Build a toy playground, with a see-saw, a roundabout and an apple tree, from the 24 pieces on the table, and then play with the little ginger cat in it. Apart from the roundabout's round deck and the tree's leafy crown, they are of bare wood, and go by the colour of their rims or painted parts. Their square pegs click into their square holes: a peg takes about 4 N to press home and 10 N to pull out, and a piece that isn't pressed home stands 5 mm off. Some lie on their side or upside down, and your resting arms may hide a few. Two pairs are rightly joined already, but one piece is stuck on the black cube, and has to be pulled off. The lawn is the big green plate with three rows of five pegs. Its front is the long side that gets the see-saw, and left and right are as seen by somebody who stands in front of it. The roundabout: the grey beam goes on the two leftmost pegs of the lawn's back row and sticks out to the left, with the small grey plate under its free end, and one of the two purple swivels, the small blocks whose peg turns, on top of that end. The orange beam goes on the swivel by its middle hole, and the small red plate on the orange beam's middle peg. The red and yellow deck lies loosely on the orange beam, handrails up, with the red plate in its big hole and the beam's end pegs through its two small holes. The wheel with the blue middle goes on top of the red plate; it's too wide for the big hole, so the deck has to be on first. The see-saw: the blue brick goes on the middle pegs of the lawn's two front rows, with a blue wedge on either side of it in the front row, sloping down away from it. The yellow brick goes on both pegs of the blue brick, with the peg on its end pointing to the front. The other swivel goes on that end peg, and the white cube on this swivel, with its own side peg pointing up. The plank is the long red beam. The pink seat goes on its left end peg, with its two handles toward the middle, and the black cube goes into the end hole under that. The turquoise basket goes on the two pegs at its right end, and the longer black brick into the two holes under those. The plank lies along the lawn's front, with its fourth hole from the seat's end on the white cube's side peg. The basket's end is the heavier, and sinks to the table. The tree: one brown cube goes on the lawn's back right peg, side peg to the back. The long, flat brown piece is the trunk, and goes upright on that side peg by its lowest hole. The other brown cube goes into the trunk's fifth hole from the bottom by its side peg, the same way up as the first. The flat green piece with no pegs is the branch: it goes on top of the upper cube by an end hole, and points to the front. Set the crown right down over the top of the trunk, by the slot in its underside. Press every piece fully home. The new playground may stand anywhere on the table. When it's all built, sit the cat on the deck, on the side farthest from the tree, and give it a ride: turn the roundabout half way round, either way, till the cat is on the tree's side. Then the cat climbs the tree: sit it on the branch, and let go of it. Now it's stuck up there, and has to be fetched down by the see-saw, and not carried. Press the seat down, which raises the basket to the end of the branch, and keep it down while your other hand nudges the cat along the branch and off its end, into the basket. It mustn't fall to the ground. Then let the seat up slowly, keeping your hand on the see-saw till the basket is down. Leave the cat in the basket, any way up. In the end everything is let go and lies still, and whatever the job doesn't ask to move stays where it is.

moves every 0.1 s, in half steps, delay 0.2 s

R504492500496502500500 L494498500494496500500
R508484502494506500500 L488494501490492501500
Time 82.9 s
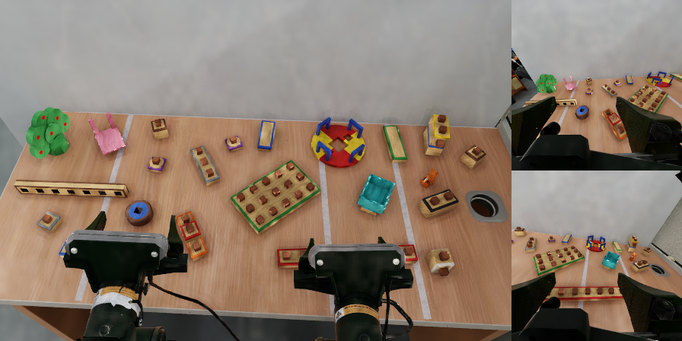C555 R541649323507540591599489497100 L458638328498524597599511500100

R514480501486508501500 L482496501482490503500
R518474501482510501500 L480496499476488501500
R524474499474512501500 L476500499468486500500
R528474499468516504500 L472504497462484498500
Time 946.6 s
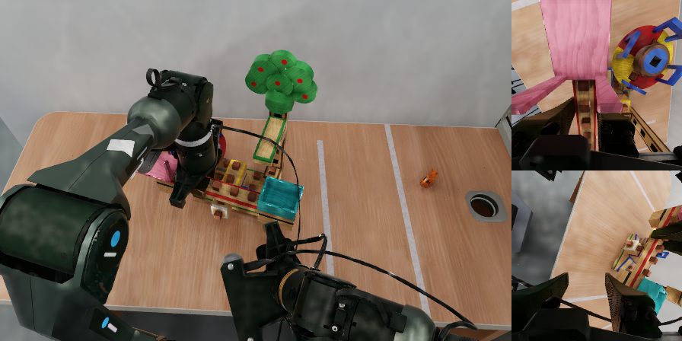C555 R511653312480586547473449582057 L481649349500600503532497595031

L506494494
L504494494
L504494494
L504496494
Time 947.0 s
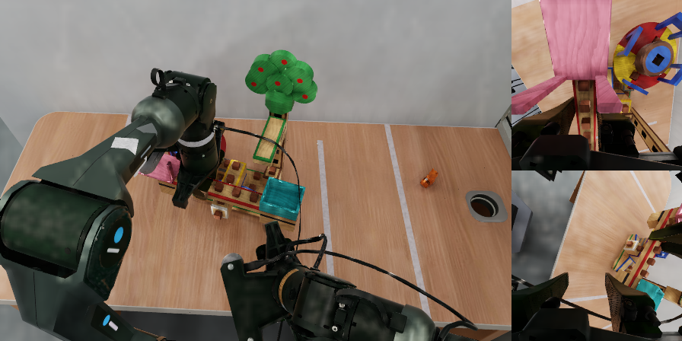C555 R511653312480586547473449582057 L482649349499600502532498595031

L502496496
L502496498
hold
hold
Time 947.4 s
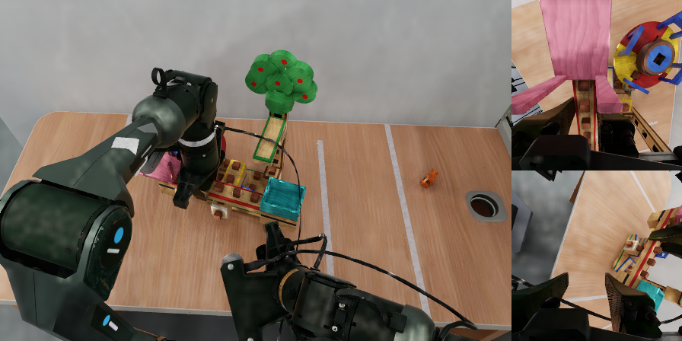C555 R510653312480586547473449582057 L482649349499600502531499595031

hold
L502502498498500496490
L502506496498498492490
L502510496498498494490
L498516498
L496516500
L496512504
L496510506
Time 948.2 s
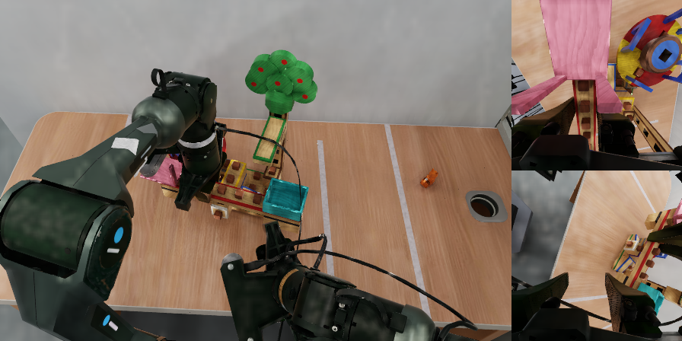C555 R510653312480586547473449582057 L483650347501600499531500595031

L496508506
L496508506
L496508506
L498506504
L500504504
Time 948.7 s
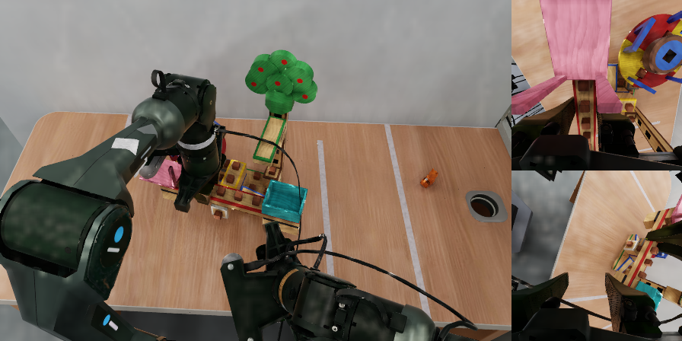C555 R510653312480586547473449582057 L482651347501600499531500595031

hold
hold
hold
hold
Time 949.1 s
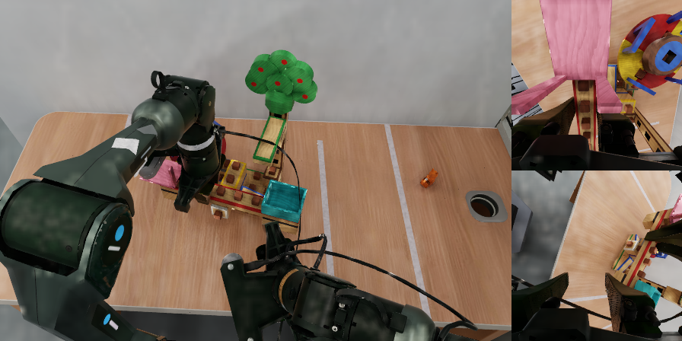C555 R510653312480586547473449582057 L483651348502600500531499595031

L498502500
L496504500
L496504502
hold
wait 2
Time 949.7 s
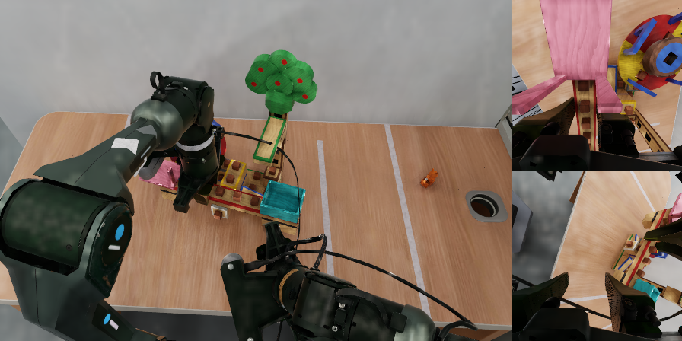C555 R510653312480586547473449582057 L482652348502600500531500595031

hold
L502500500
L504502502
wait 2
L502502500
L502506500
L500510500
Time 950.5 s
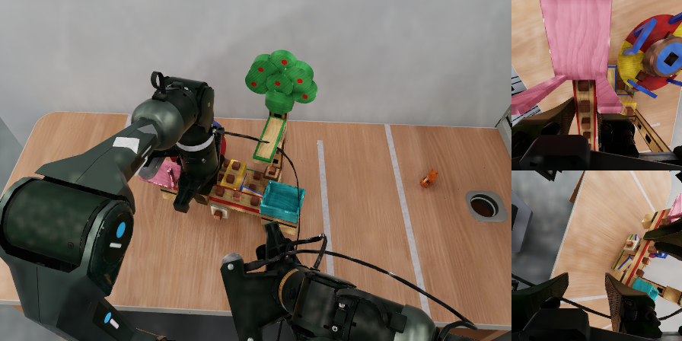C555 R510653312480586547473449582057 L482652348502600500531500595031

L500512498
L500510500
L500506500
hold
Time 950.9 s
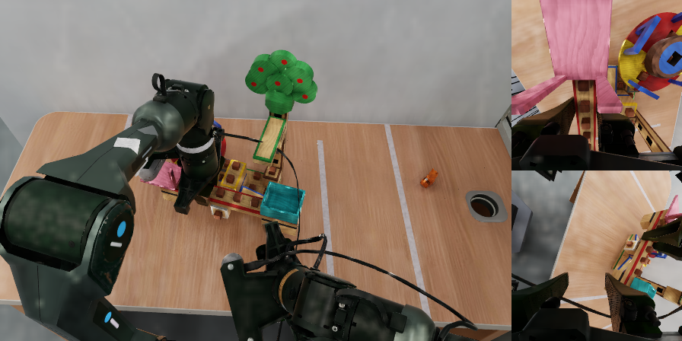C555 R510653312480586547473449582057 L482654348502600500530499595031

hold
L498506498498502500490
L496512498496502502490
L496516496
L496518494
L496518494496502504490
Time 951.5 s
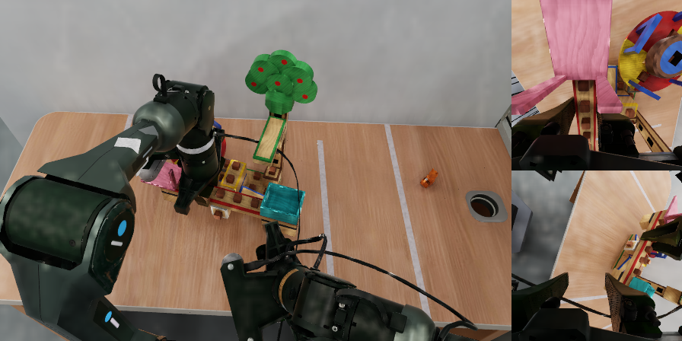C555 R510653312480586547473449582057 L482654348502600500531500595031

L496516494
L496512494
L494510494
L494510494
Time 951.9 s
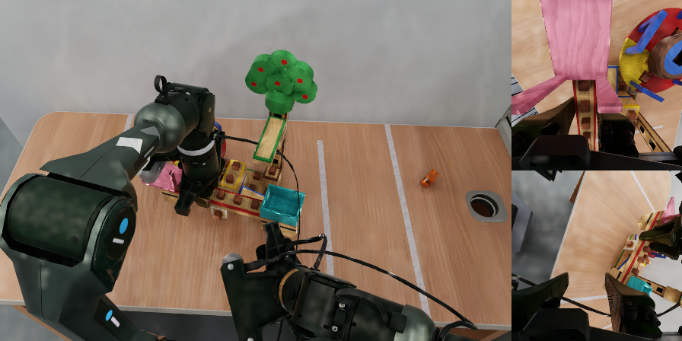C555 R510653312480586547473449582057 L482655348502600500531500595031

L496510494
L498504496498500500490
L500498498
L502500498
L502502500500500498490
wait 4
L500500498
L500498498
L500496498500500508490
L502496498503500514490
L504494496507498524490
L504492496510500530490
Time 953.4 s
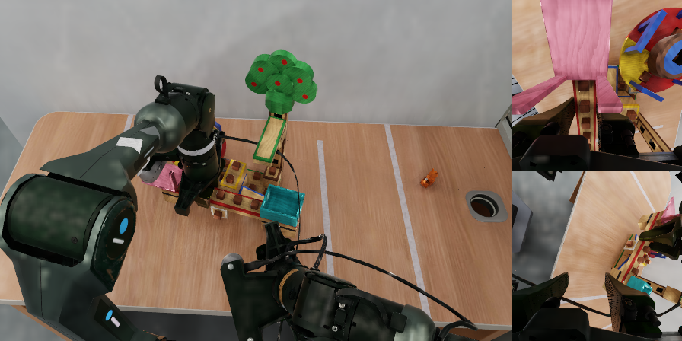C555 R510653312480586547473449582057 L482655348500600500531500595031

L504490496510498532490
L504490496508498530490
L504492498507498526490
L504494500505498522490
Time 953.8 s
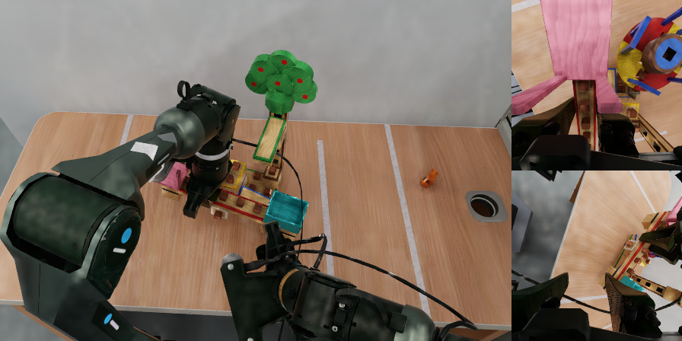C555 R510653312480586547473449582057 L483654348485599506532499595031

L502494500503498514520
L502496500500500508520
L500498500500500504517
L500490502
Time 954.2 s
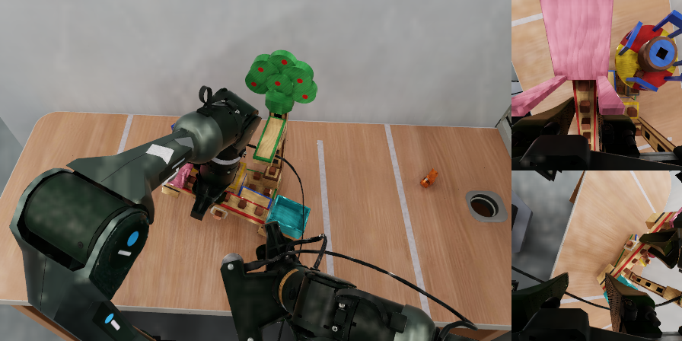C555 R510653312480586547473449582057 L484655348476597507532501595048

L500486502
L500488502
L500488502
L500490502
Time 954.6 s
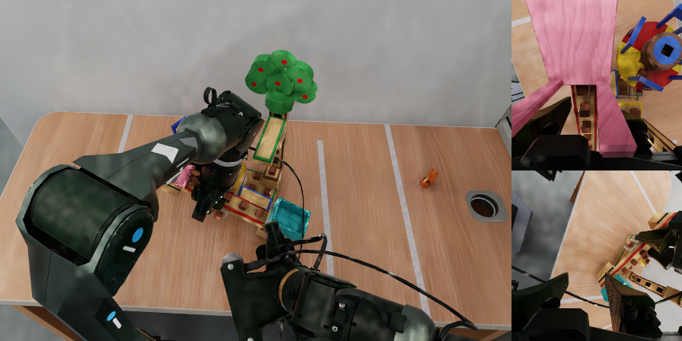C555 R510653312480586547473449582057 L484655348475597507532501595050

L500492502
L500494502
hold
L498484502508498496500
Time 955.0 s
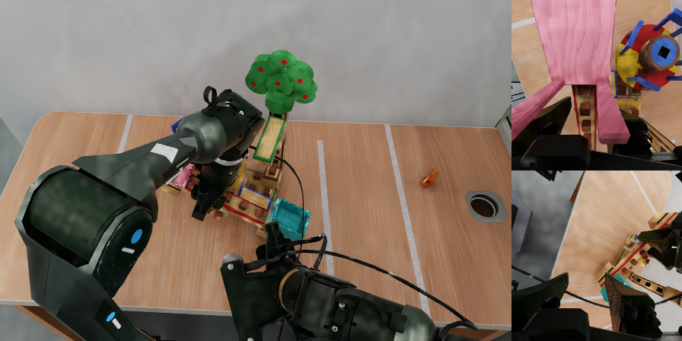C555 R510653312480586547473449582057 L484654348475597508532501595050

L496470504514498491500
L494456504519498487500
L492452504523498485500
L492460506521498487500
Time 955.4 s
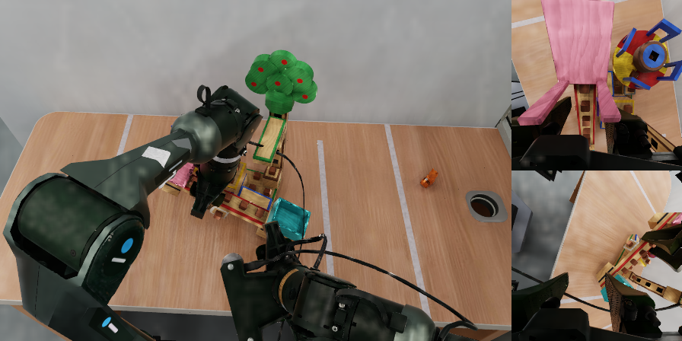C555 R510653312480586547473449582057 L484649348479597514531494595050

L492466506519498489500
L496484506512498491500
L496496504506500496500
L496504504
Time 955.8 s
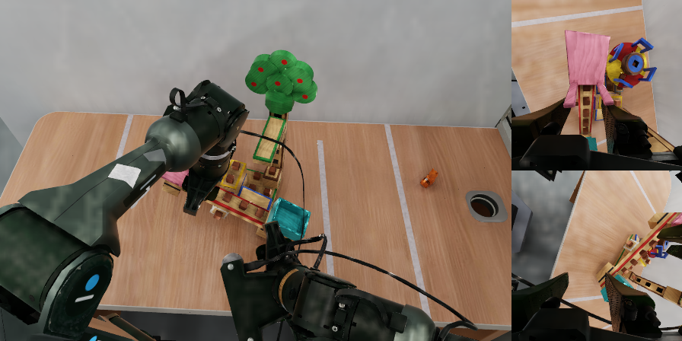C555 R510653312480586547473449582057 L483642348484596523530482594050

L498506504
L498506504
L498506504
L498506504
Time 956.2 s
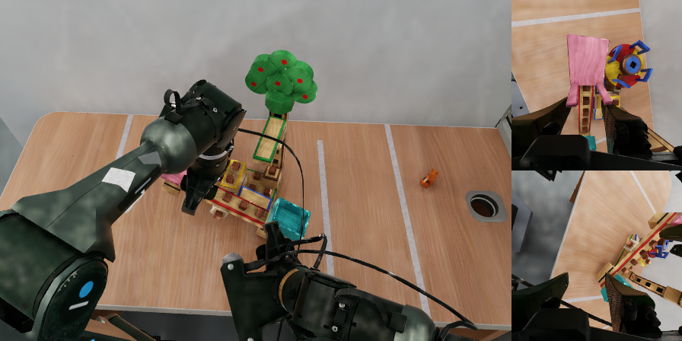C555 R510653312480586547473449582057 L482642348485596524529481594050

L500504502
hold
hold
hold
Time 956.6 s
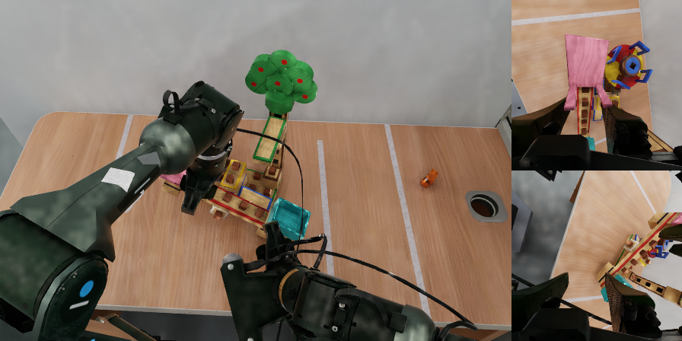C555 R510653312480586547473449582057 L482642349485596524529481594050

R502484506498510502481 L516492493
R503470512496518504481 L529484488
R505460518494528508489 L535470484506504496500
R505460520491536513500 L535460480510508491500
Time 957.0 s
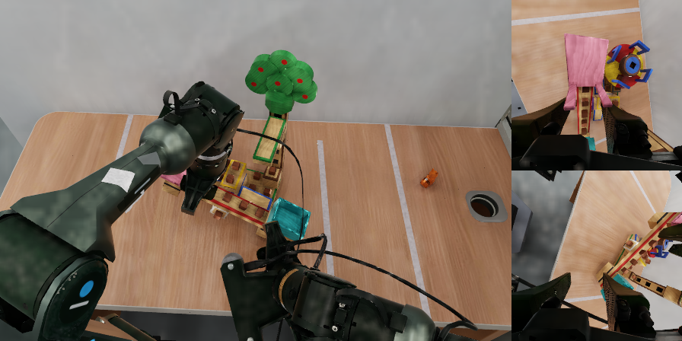C555 R511651313481586548476448582040 L484642349486596525530480593050

R509468520489540515500 L525448477515510487500
R511474521489544517500 L519440473517510485500
R513478521489546517500 L505444472515506483500
R515480523489546517500 L492454470513504483500
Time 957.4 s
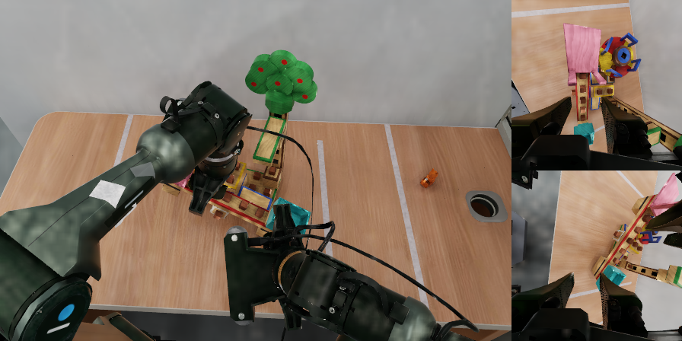C555 R512646316484586548496450587039 L488634346493594534533470590050

R515482525491546517500 L472464471511498485500
R515484525491546518500 L458472472509494485500
R517486525493548518500 L439482475509486485500
R517486527495546518500 L427490476509482485500
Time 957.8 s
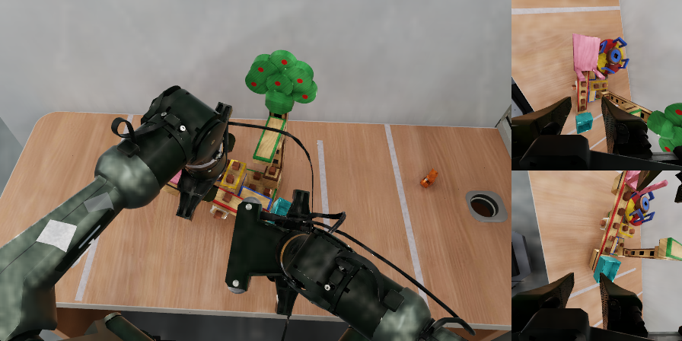C555 R515643320489587548522455586039 L484627342501591541530461587050

R509488520497532512500 L449496485505486490500
R511490521497532512500 L449506485506484492500
R513488523497534514500 L443514485506478492500
R511490519497530512500 L451514487504480492500
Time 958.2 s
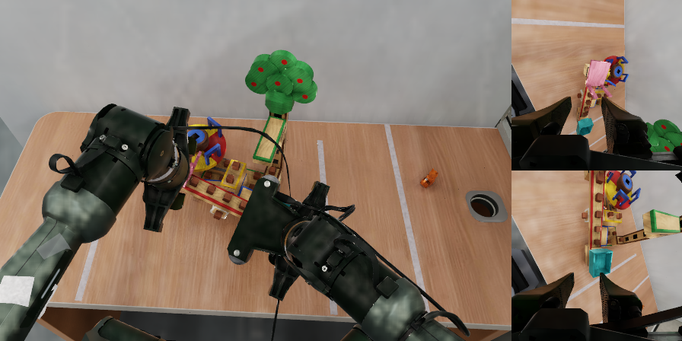C555 R518642324493587549543459580039 L474626338502589545519456588050

R511488521499530514500 L451522485504480492500
R513488525499532514500 L445530483504476492500
R511490523499530512500 L451528485504478494500
R513488527501534514500 L457538484504478494500
